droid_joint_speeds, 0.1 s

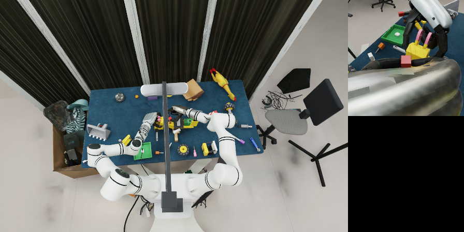R joints 83 -87 -26 -66 -69 57 65, 441 -1 145, -44 76 -47, 87 50 -1, 15, tips -5 93 117, -20 109 146, -18 82 83, -33 77 73, -53 77 67. L joints -42 -98 -32 -98 25 50 47, 440 59 100, 2 -69 -72, 100 2 1, 45, tips -4 88 142, 13 128 162, 19 77 104, 39 77 99, 54 76 80. Camera -154 7 1356, 45 -3 -89, -6 -100 0

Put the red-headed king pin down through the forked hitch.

[-0.02, -0.08, 0.00, 0.09, 0.01, -0.02, 0.00, 1.00, 0.000, 0.000, 0.000, 0.000, 0.000, 0.000, 0.000, 0.000, 0.000, 0.000, 0.000, 0.000, 0.000, 0.000, 0.000, 0.00, 0.00, 0.00, 0.00, 0.00, 0.00, 0.00, 1.00, 0.000, 0.000, 0.000, 0.000, 0.000, 0.000, 0.000, 0.000, 0.000, 0.000, 0.000, 0.000, 0.000, 0.000, 0.000]
